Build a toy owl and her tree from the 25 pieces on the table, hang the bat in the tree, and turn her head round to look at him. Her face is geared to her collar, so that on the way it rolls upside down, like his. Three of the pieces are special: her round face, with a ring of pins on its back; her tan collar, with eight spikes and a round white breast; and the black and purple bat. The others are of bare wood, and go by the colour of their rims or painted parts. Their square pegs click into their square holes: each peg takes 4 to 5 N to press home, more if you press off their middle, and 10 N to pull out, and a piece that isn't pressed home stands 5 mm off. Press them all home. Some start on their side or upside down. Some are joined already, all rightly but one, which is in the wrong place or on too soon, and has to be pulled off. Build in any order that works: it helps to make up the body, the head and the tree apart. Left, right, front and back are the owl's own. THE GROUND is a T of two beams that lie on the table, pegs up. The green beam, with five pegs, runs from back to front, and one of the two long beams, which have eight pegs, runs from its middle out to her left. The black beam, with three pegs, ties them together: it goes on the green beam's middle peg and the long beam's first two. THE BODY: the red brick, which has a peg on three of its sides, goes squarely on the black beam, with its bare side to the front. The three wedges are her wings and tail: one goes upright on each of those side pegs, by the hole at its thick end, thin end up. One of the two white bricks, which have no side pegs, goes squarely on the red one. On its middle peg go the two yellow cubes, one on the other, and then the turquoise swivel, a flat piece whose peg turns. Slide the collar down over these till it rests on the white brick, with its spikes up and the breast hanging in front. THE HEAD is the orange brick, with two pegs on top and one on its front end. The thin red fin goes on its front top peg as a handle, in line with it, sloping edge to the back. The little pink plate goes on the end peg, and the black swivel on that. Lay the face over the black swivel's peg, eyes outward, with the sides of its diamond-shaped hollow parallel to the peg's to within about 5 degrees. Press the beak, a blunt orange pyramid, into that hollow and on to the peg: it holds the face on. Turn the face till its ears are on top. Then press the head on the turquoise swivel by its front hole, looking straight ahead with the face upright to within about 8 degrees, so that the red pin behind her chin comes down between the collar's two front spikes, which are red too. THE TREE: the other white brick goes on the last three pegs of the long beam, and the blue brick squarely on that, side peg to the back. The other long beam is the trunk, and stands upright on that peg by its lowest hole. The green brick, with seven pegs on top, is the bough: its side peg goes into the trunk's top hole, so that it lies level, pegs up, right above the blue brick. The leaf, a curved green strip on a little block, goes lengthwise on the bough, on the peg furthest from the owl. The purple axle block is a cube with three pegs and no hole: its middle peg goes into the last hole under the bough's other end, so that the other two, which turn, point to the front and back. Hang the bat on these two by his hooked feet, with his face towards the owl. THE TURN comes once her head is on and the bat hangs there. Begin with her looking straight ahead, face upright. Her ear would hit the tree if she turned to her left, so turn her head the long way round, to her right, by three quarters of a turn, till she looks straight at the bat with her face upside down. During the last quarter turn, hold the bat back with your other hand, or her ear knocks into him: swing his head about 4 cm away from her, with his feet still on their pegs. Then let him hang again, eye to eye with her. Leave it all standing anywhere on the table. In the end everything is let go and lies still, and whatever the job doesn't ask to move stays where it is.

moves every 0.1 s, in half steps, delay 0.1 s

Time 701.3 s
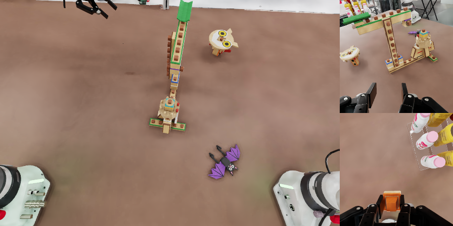C568 R692588331498600500588502452031e651536221 L446628407575552459444517419046e355565325

R509492504
R504498502
hold
R497502496
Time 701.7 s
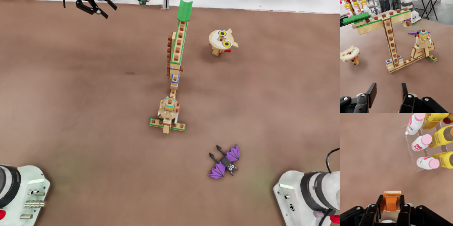C568 R694586332501600499587499451031e650535223 L446628407575552459444517419046e355565325

R497502496
R497502496
R496500498
R495500497
R495500497
R495500497
R495500497
R495500497
R494502499
R496504500
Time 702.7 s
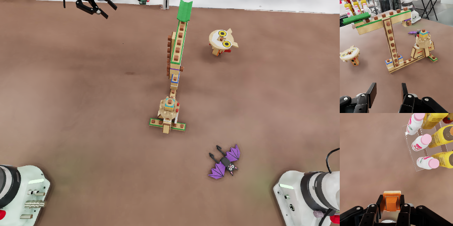C568 R694585332500600500587500450031e650535223 L446628407575552459444517419046e355565325

R496504500
R497504501
hold
hold
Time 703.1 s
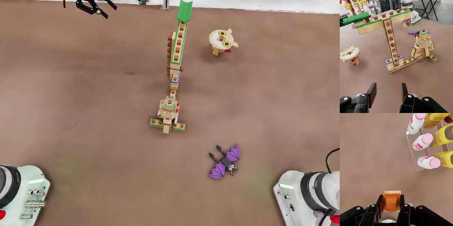C568 R694586331500600500587500451031e651535222 L446628407575552459444517419046e355565325

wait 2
R491504509
R482510516
R455524534
R432538550
R403554569
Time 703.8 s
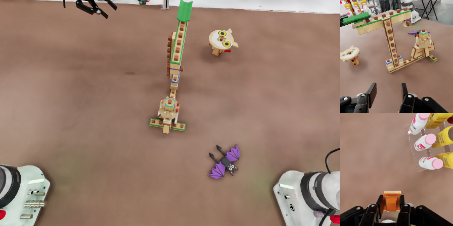C568 R691587334500600500588500453031e651535223 L446628407575552459444517419046e355565325

R382564581502508501490
R371572590501508503490
R371576592498510504490
R374578593496510503490
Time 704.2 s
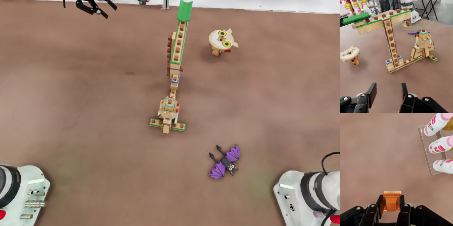C568 R674595344501600502588500453031e651534226 L446628407575552459444517419046e355565325

R378580595495510502490
R379580598495510502490
R379580598495510502490
R381580599495512502490
